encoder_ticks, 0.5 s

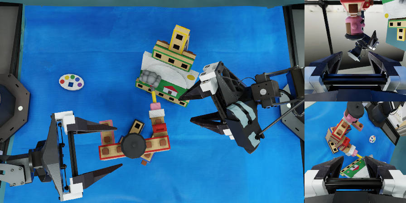R joints 9 -21 36 -5 24 -35, -50 -74 226, -8 77 -63, 71 49 51, 52. L joints -41 -15 39 90 49 73, -133 88 265, 18 -95 -25, 98 17 3, 63. Camera -163 15 770, 23 -1 -97, 0 -100 1
2146,1812,2458,1989,2316,1650,52,1578,1872,2491,3069,2608,2884,63

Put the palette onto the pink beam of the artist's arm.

2146,1812,2458,1989,2316,1650,52,1591,1842,2448,3003,2608,2970,63
